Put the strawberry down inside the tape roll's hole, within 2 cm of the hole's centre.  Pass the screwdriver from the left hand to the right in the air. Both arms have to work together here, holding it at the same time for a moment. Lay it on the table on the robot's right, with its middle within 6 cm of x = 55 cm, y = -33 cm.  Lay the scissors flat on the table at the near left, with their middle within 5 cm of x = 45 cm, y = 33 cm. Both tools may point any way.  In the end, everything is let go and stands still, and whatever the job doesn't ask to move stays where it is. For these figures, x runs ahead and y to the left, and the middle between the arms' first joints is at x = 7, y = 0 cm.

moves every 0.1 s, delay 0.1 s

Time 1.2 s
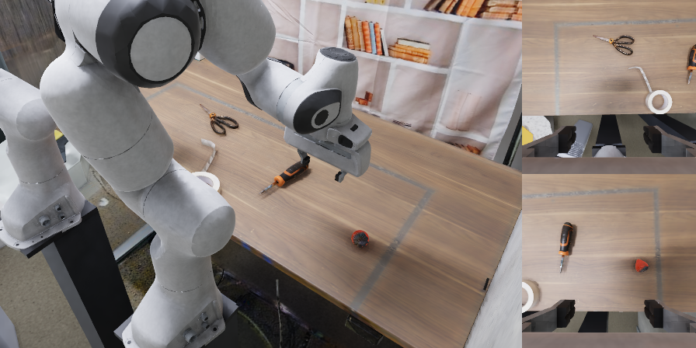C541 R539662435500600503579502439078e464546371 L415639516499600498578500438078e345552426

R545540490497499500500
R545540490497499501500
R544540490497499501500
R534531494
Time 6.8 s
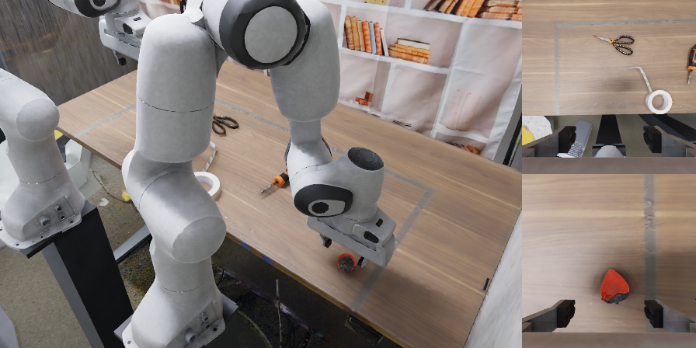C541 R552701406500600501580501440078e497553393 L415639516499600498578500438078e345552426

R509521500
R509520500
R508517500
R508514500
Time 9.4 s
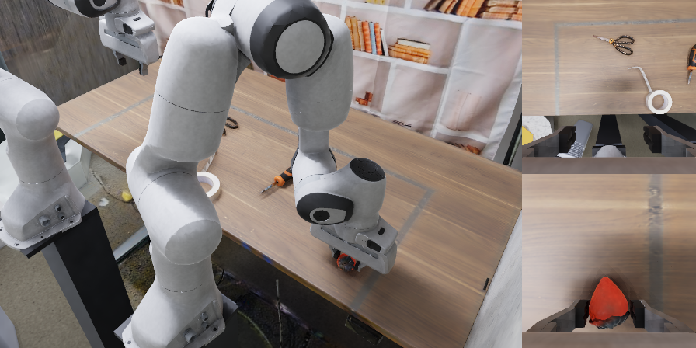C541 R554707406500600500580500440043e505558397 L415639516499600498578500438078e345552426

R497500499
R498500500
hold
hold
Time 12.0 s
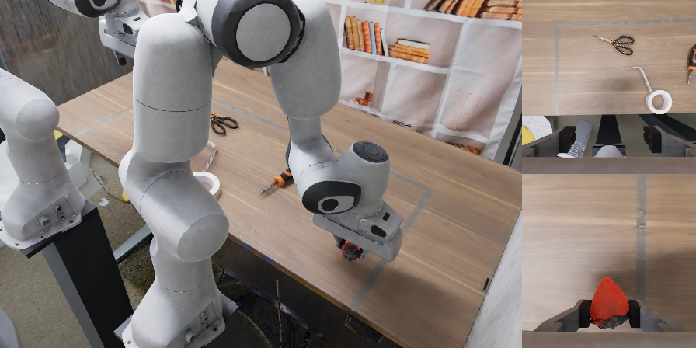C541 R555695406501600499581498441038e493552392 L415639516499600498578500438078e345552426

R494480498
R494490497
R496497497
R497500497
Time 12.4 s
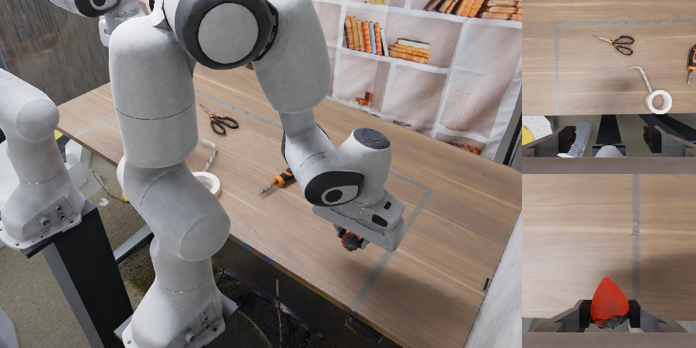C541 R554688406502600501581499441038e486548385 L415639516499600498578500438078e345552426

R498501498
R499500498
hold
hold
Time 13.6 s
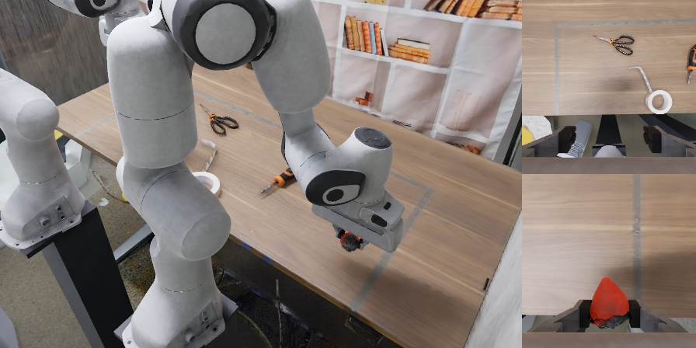C541 R554688406500600500580500440038e485548385 L415639516499600498578500438078e345552426

hold
R494501505
R488500510
R477500519
R466499526
R458499531
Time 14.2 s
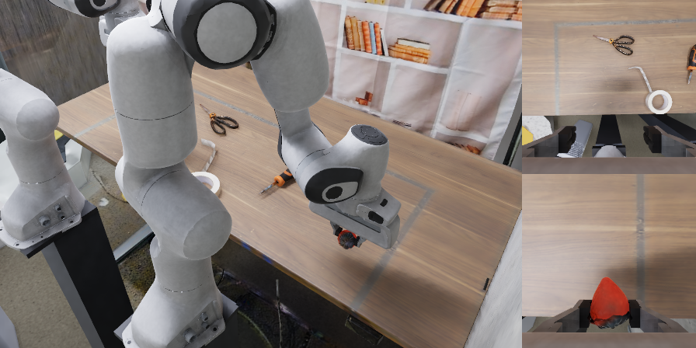C541 R551689409500600499580500440038e485548385 L415639516499600498578500438078e345552426

R455497532
R455497532
R455496530
R464497523
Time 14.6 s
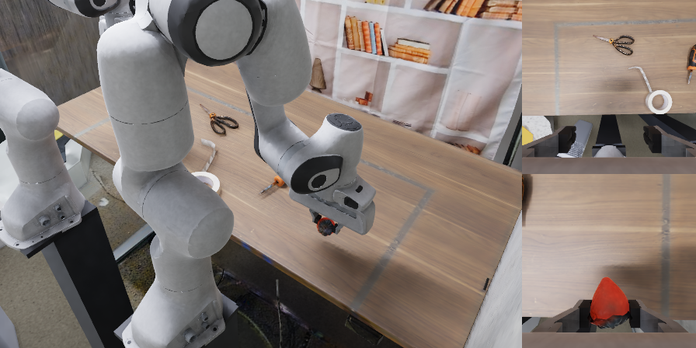C541 R538689420498600498580500440038e480547385 L415639516499600498578500438078e345552426

R464497522
R464498522
R460499526
R466499521
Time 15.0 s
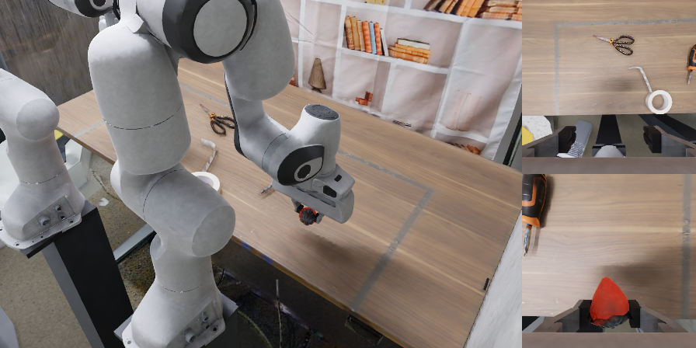C541 R529688427498600498580500440038e477546384 L415639516499600498578500438078e345552426

R465500522
R464500522503500498500
R460501525503501498500
R466501520503501498500
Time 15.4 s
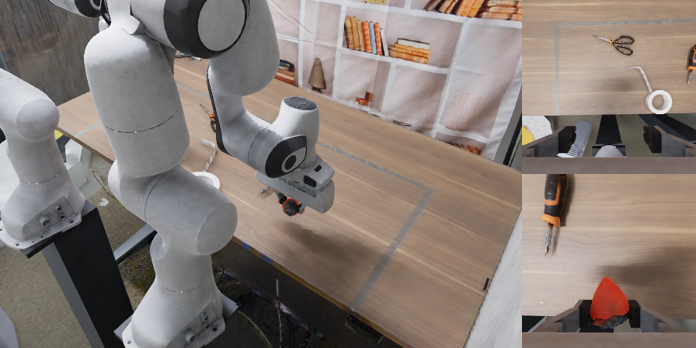C541 R519688435499600498581499441038e474546385 L415639516499600498578500438078e345552426

R464501521503501499500
R463501521503501499500
R460502524503502499500
R466502520503502499500
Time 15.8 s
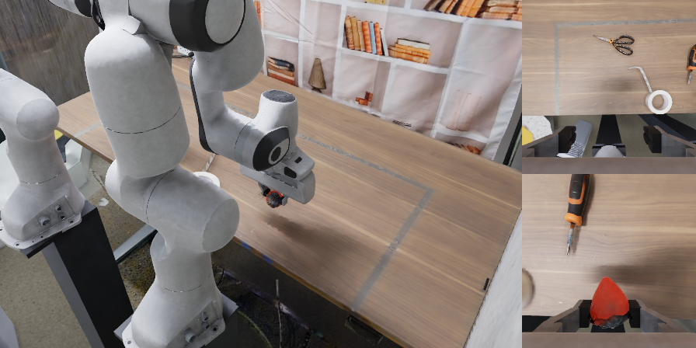C541 R509689442499600498581499441038e472546387 L415639516499600498578500438078e345552426

R465503520503501499500
R464504520503501500500
R460505523503502500500
R467506519
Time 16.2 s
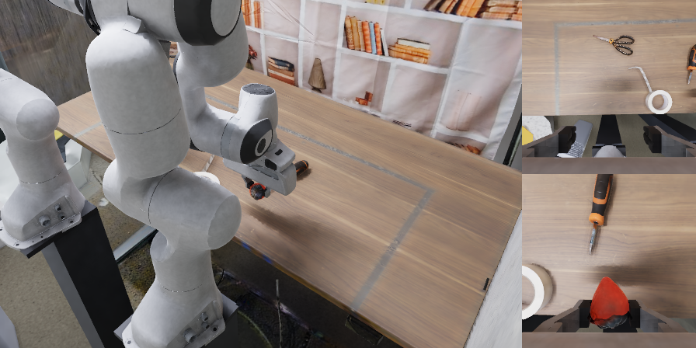C541 R500688447500600498581499441038e470546388 L415639516499600498578500438078e345552426

R466507521
R466509523
R462510527
R468510523
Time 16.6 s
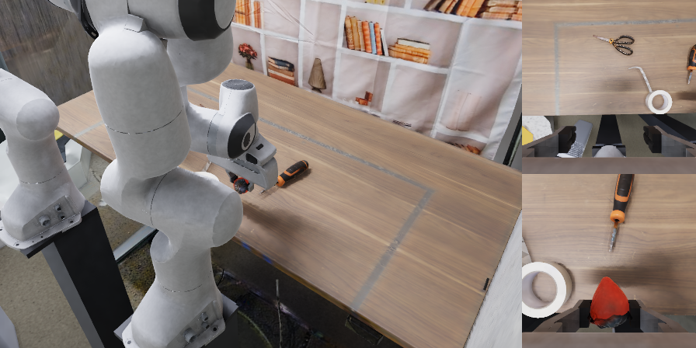C541 R489689453500600499581499441038e468546390 L415639516499600498578500438078e345552426

R466511524
R465512525
R461512528
R467511524
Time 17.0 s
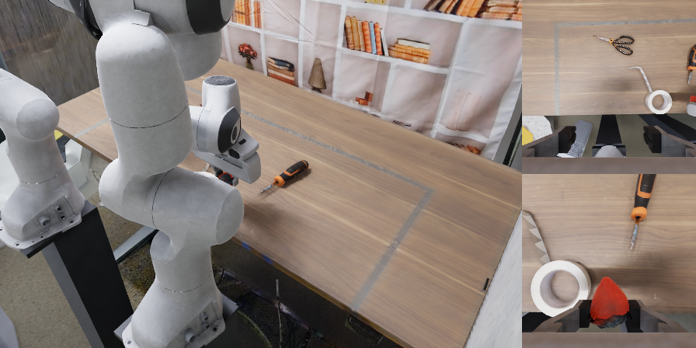C541 R479690459501600499580499440038e467547394 L415639516499600498578500438078e345552426

R468512523
R471512521
R473512520
R475511518
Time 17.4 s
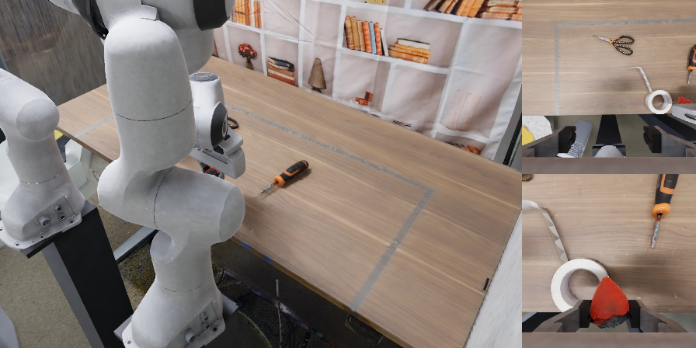C541 R470691465501600499580499440038e466548399 L415639516499600498578500438078e345552426

R478510516
R481510513
R484509511
R486508510
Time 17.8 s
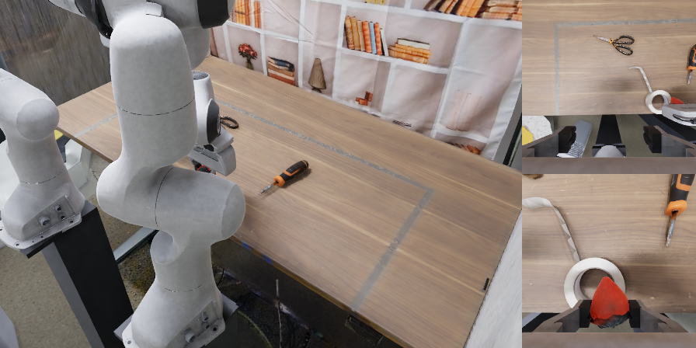C541 R464692469501600499580499440038e466549403 L415639516499600498578500438078e345552426

R487508510
R487508509
R487508509
R489507508
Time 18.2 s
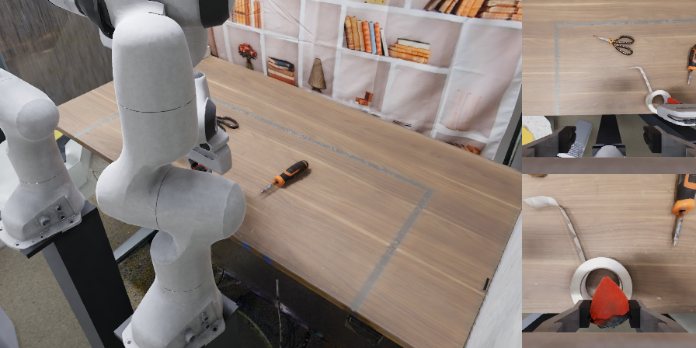C541 R462693470501600499580499440038e466550404 L415639516499600498578500438078e345552426

R491507506
R493506505
R495506504
R495506503
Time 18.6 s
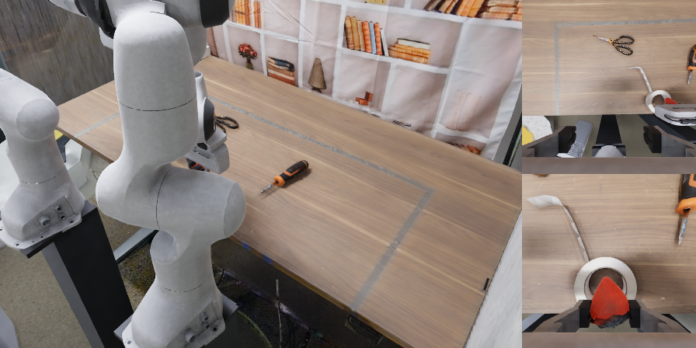C541 R460693471501600499580499440038e466550406 L415639516499600498578500438078e345552426

R495506503
R496505503
R497504502
R499502502
R501501501
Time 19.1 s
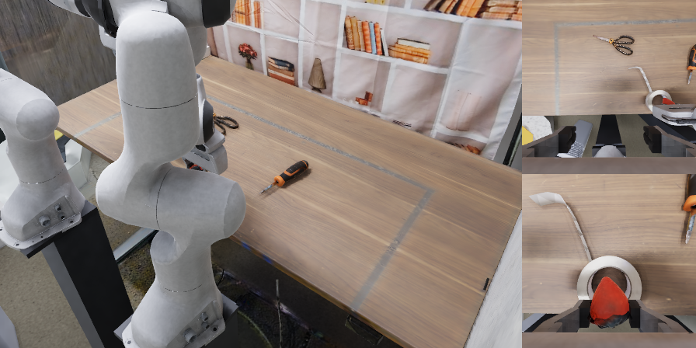C541 R459694472500600500580500440038e466551407 L415639516499600498578500438078e345552426

R502500500
R502499500
R501499499
R501499499
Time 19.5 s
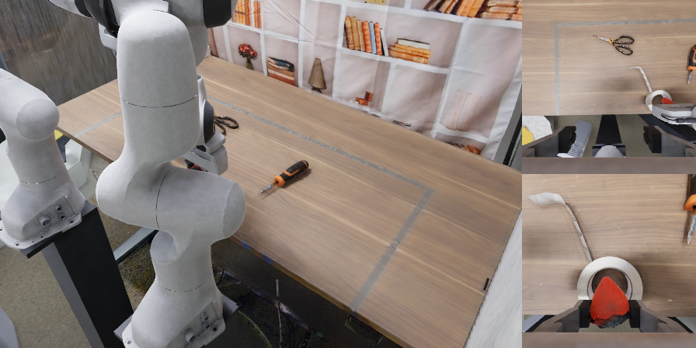C541 R459695472499600500580501440038e467551408 L415639516499600498578500438078e345552426

hold
R500503498
R499507497
R499516496
R499523496
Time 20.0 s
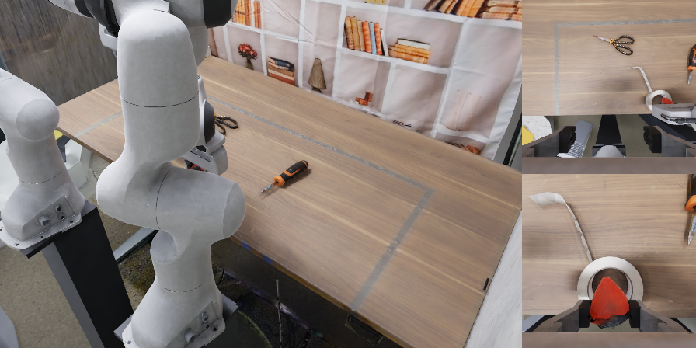C541 R459695472500600501580501440038e467552409 L415639516499600498578500438078e345552426

R501525496
R500525497
R500521499
R500517501
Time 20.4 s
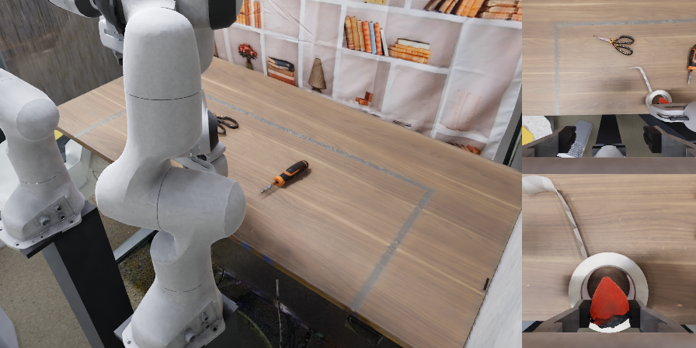C541 R459702470499600500580501440038e468554415 L415639516499600498578500438078e345552426

R500515502
R500514503
R501510503
R501507503
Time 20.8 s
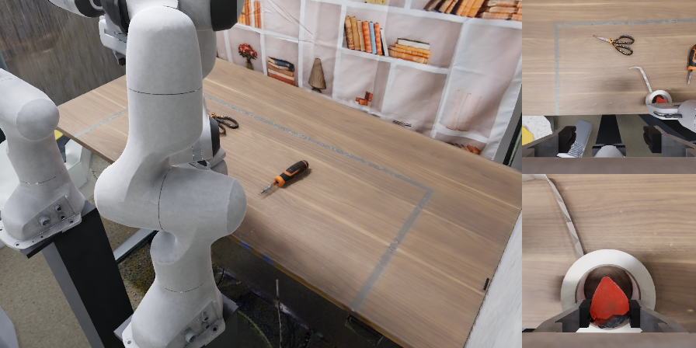C541 R458705470499600500580501440038e469557419 L415639516499600498578500438078e345552426

R501504503500500499514
R501502502500500499511
R501501502500500499506
R501501502
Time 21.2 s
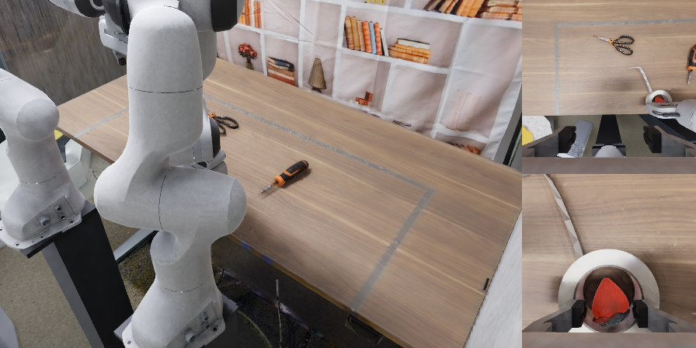C541 R458706471499600500580501440048e468557420 L415639516499600498578500438078e345552426

hold
hold
R500493500
R501485499
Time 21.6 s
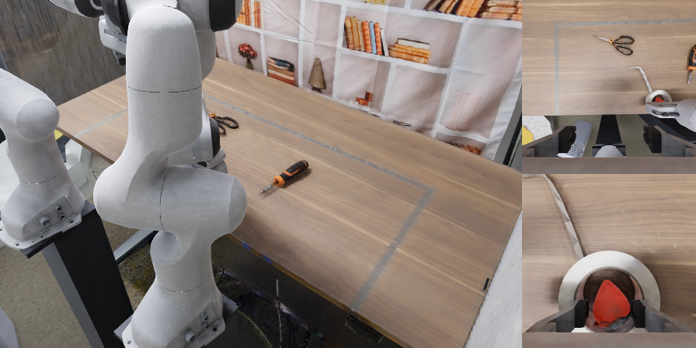C541 R459706471500600500580500440046e468557420 L415639516499600498578500438078e345552426

R501470499
R502456498
R505448497
R516445496499501499500
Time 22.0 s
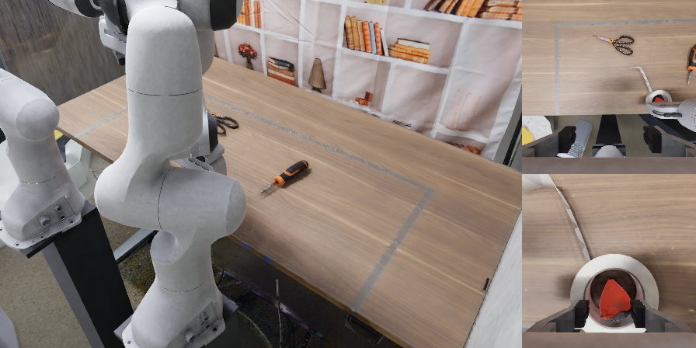C541 R458701473499600501579502439046e468555416 L415639516499600498578500438078e345552426

R526447493498503500500
R532451491498504501500
R539461491497506502518 L504502498500500500482
R543471493497508504518 L508504497501500499482
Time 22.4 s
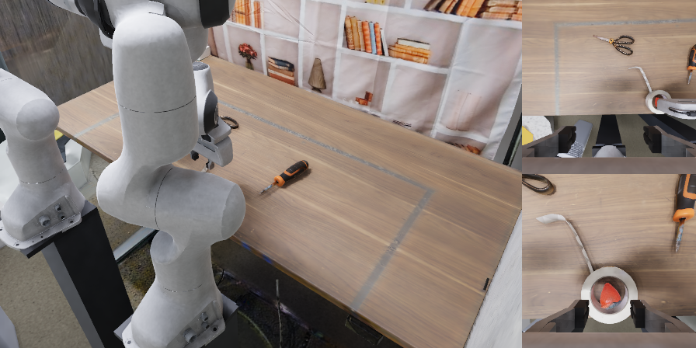C541 R464688476498600500577502436051e466549403 L415639516499600498578500438071e345552426

R546479495496509505508 L513507495
R534486496497507504500 L512507495501500499507
R534488499497507505500 L522513491501500498500
R534488501496508506500 L530517488502500497500
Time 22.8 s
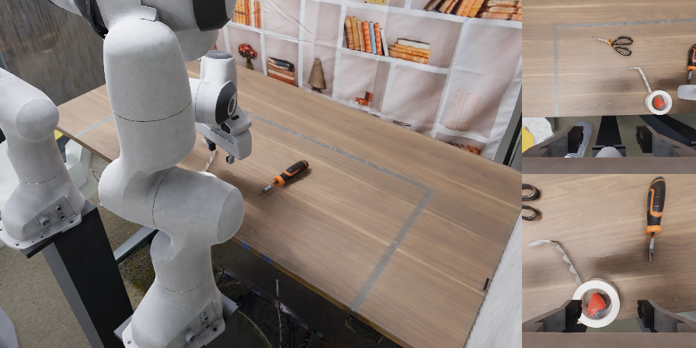C541 R478682476496600499569502428062e468548398 L417640516499600499577500437059e346552427

R539486503496509507500 L538522484502500497500
R531489502497507506500 L530519487
R532489504497507506500 L532520486502500498500
R533491504497508507500 L535521486502500497500
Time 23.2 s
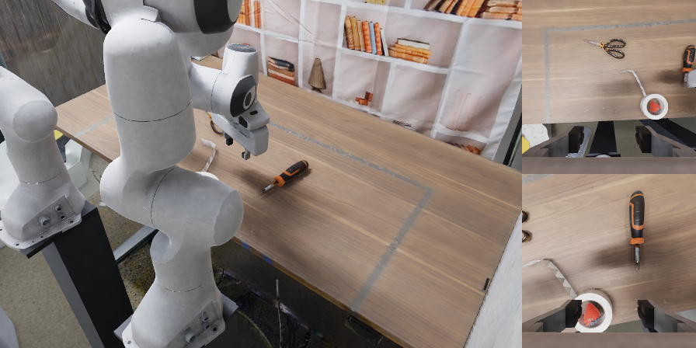C541 R489679478493600498562502422062e470548398 L426645512501600502576500435059e348550431

R538490506496510508500 L540523484503500496500
R529493505497507507500 L531519486502500497500
R531493506497507508500 L532520486501500497500
R531493507497508508500 L535521486502500496500
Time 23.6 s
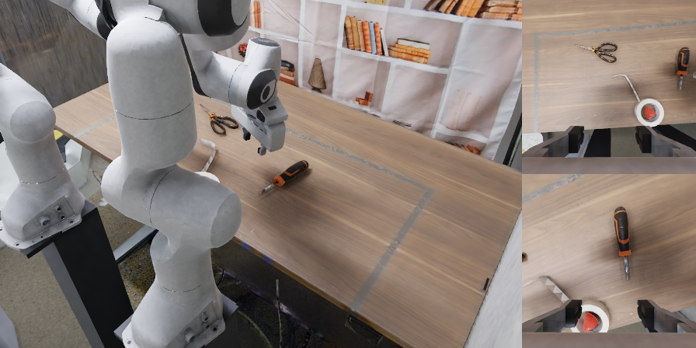C541 R499677479490599496555502416062e473548399 L435649509503600505575501434059e352548435

R537491509497509509500 L541523484502500496500
R528493507498507508500 L532519486501499497500
R530492508498507508500 L534520486501499497500
R531492508498508509500 L538520487501499497500
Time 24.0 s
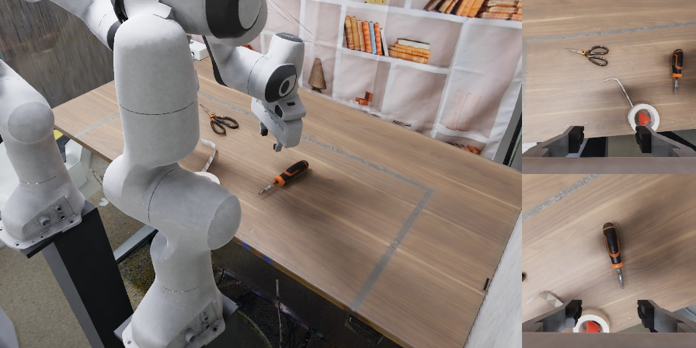C541 R511675481486599495545502411062e477550401 L445655505506600508574501433059e359547440

R536490510498510510500 L543522485502500496500
R527491509498507509500 L535518488
R529491510498508509500 L536519487501500497500
R530491511498508509500 L538520488502500497500
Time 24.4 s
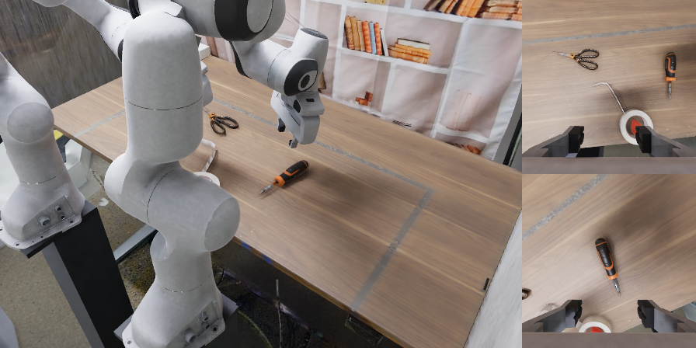C541 R522673483481598494537502407062e481552404 L454660501510599510573499432059e366546445

R535489512499510509500 L543522486503501497500
R526491511499508508500 L535518489
R528491511499509508500 L536520490501500498500
R530490512499510509500 L538521491502500498500
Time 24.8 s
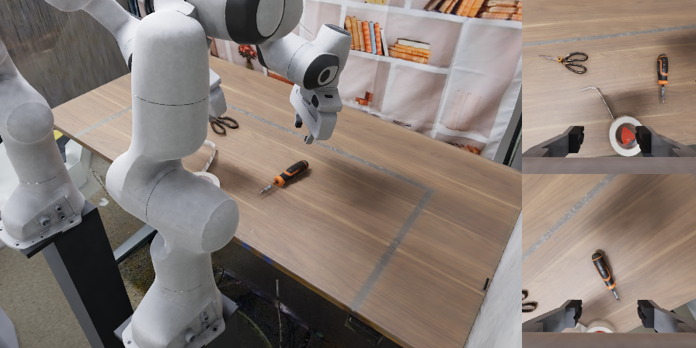C541 R532671485478597495529501404062e486554407 L463664497512599512572499431059e373546450

R535488514499512510500 L543523490503500497500
R527489512499509509500 L534519492
R528489513499509509500 L536520491501500497500
R528489514499509509500 L538521491501501497500
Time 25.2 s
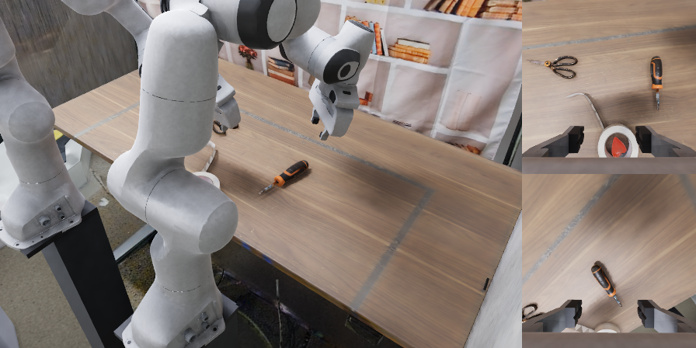C541 R544669487474596495518500402062e491557411 L473670493514598515571500430059e382547458

R532487516500510509500 L544523489502501496500
R524489514501508508500 L535519491500500497500
R518491512501506508500 L538521489500500497500
R511492511501505508500 L540522487501500496500
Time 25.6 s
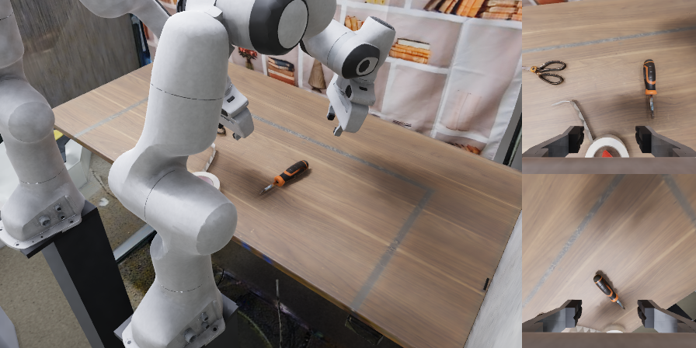C541 R553667489470595496510498401062e496561414 L483675490517597517570501429059e390550465

R509491511501504507500 L545524485502501496500
R505491510502503507500 L536520488501500497500
R501491508502502506500 L537522488501501497500
R498491506502501506500 L539523489502501497500
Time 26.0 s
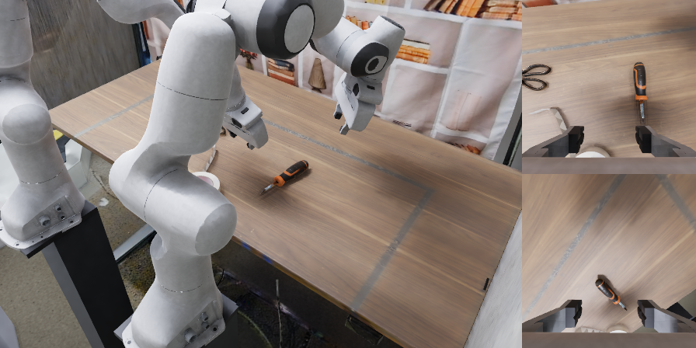C541 R557667490469595495507498400062e498563416 L491679486520596519569500428059e398554469

R496492505502501506500 L543524488502501496500
R495491505503501506500 L535520490501500497500
R495491504503501505500 L534521490501500497500
R496493503502500504500 L531519492502500498500
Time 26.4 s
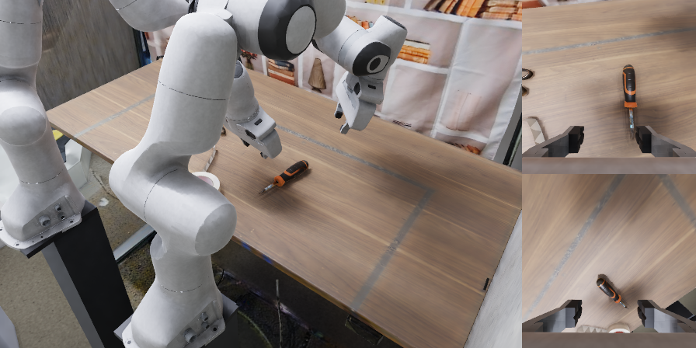C541 R556666491467594496505498400062e499563416 L502684483523595521568500427059e407560472

R497495502502499503500 L530518493502500498500
R497497501 L527516493502500498500
R498499501 L524514495502500498500
L519512496
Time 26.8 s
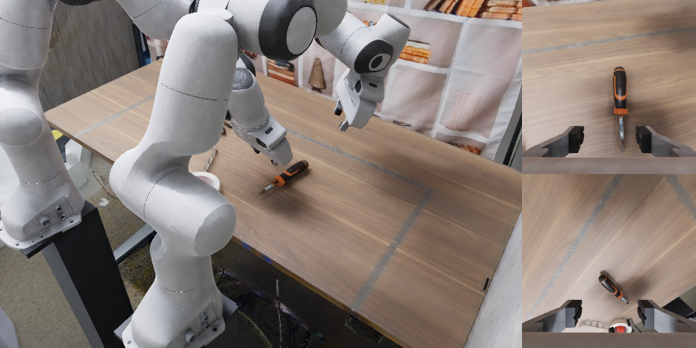C541 R556665491464593498505499400062e499563416 L508688480524595521567499426059e412563472

L516511497502500499500
L514509498
L513509498503500499500
L513508498
